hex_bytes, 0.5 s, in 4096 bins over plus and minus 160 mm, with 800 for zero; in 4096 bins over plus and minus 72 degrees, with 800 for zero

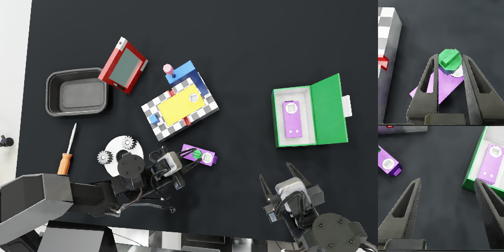R 61 554 -39, -34 58 74, 91 0 41, 55. L -130 644 -3, 75 50 43, 50 -1 -86, 23. Camera 730, -22 97 11, 98 22 0

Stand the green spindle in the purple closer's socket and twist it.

80080080080080080066874B85C8C27F57FC809FFF
